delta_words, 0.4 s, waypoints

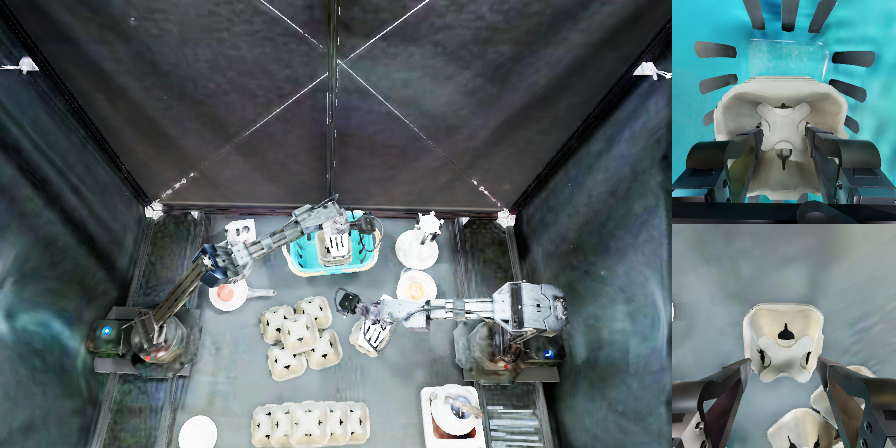R 129 1180 250, -6 100 1, -52 -2 -86, 60. L 18 1163 503, 3 100 1, -15 -1 99, 38. Camera 1254, 2 90 44, 100 -2 0

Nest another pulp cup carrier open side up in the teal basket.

R left 5 down 29 cw 1 tipright 5 open 1 L left 2 down 22 near 2 tipnear 1 tipleft 1 open 20
